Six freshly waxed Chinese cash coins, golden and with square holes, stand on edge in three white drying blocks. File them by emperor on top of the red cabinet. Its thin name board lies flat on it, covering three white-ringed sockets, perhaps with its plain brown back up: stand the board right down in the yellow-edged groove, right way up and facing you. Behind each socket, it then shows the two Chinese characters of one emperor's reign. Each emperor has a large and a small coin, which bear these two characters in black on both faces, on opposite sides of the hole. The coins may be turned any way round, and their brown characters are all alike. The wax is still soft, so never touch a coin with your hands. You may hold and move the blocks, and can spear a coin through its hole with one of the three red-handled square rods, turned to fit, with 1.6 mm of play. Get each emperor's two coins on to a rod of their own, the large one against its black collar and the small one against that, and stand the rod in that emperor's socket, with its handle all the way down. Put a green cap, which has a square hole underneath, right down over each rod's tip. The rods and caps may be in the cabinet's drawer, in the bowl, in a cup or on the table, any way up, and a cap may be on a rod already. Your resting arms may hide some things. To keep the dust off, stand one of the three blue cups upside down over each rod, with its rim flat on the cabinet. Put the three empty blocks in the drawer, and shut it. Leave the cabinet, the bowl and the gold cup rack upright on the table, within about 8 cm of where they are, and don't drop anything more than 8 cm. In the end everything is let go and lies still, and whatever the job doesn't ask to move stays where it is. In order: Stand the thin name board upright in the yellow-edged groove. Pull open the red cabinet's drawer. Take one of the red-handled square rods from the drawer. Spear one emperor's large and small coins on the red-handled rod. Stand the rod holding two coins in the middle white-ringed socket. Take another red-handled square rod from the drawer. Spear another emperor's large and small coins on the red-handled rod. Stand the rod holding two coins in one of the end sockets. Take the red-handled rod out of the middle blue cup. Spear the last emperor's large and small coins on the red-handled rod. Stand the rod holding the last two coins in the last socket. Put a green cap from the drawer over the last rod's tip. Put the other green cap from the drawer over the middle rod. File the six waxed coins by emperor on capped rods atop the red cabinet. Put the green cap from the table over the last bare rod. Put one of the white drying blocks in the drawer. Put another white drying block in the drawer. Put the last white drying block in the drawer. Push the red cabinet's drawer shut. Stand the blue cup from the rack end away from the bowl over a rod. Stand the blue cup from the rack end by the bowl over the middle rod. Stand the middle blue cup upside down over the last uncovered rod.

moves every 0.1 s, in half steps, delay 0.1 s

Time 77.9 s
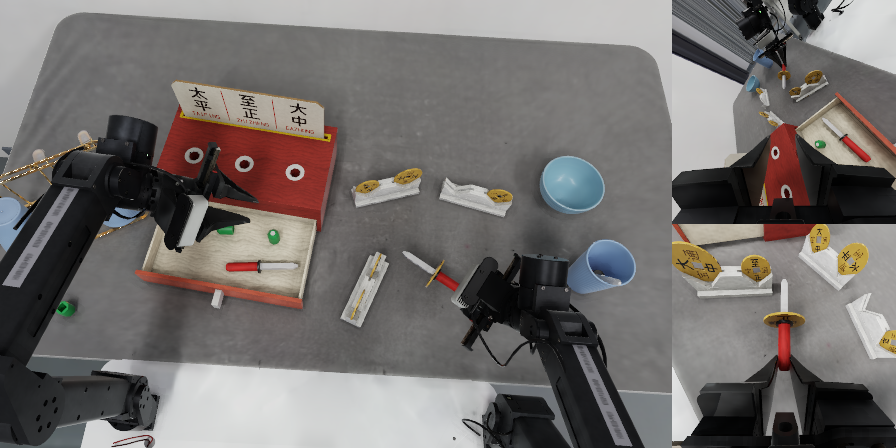C567 R559710304461584537549486586016 L472669327583555507460569440032

R477506481492480506490
R471504490496488508490
R470502494498494508490
R474504496498496508490
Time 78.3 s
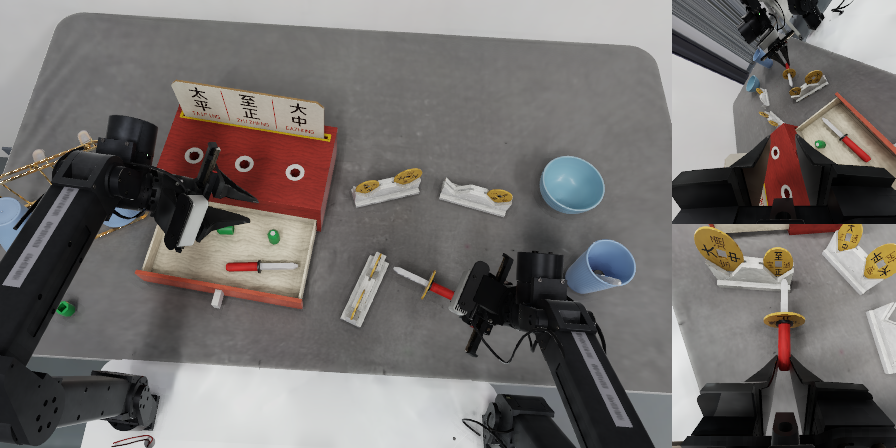C567 R556711304458585533543487589016 L472669327583555507460569440032

R478508495496496506490
R478508495496496506490
R480506493496498506490
R487504491496500506490
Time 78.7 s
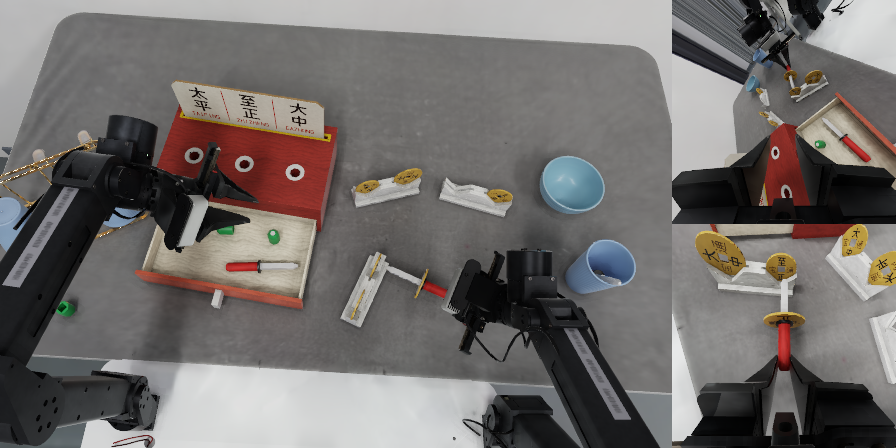C567 R554712305458585532542487590016 L472669327583555507460569440032

R491502491496500506490
R491502489496498506490
R491500489496498506490
R491500489496498506490
R491502489496498506490
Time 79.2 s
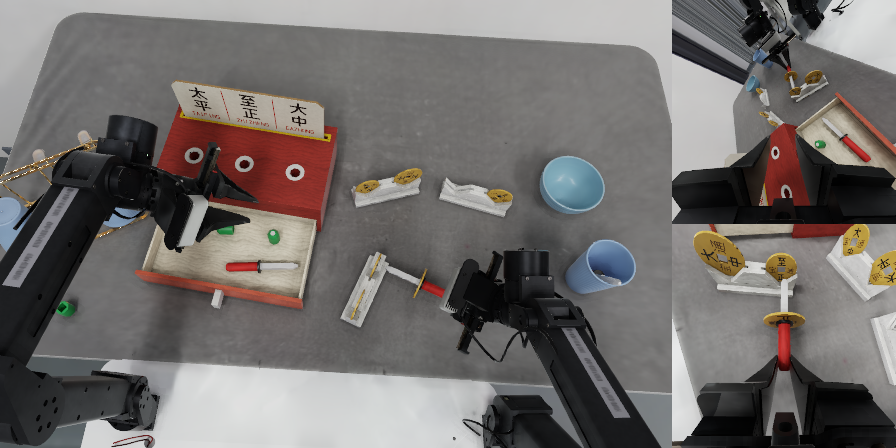C567 R554712304458585531542488590016 L472669327583555507460569440032

R492500494498498506490
R494500496
hold
hold
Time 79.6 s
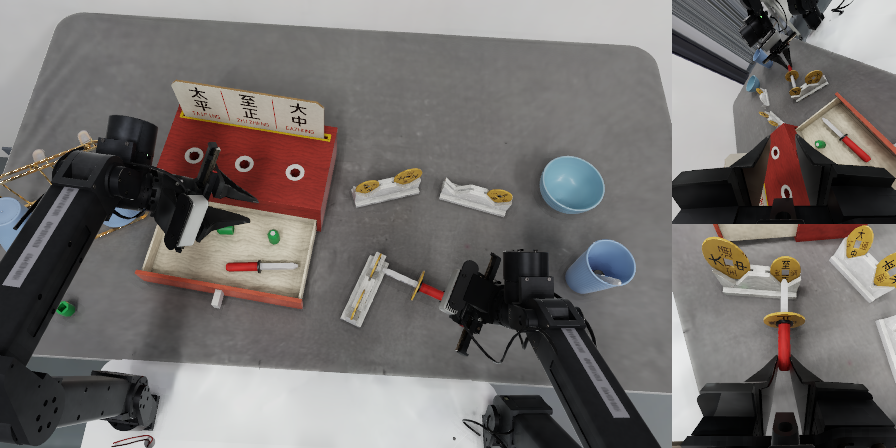C567 R553712303456584530542490590016 L472669327583555507460569440032

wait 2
R492498506
R483498511
R481496517
R483494521
